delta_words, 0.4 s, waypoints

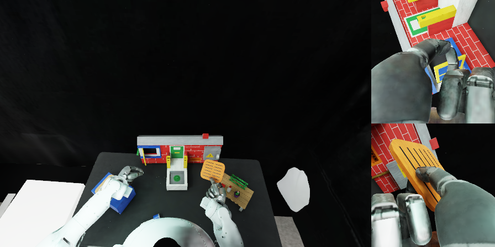R 172 968 493, -44 -2 90, -37 -90 -21, 5, tips -45 -85 193, -44 -97 192, -26 -72 102, -8 -80 92, 10 -88 83. L -224 1008 546, 81 48 33, -57 54 61, 0, tips -37 93 184, -39 99 185, -23 77 100, -6 82 91, 13 89 80. Camera 1183, 2 73 68, 100 -3 0

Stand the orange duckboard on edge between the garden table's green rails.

R right 93 up 45 near 5 tipaway 9 ccw 18 tipright 18 close 5 L left 45 down 20 away 92 ccw 22 tipright 11
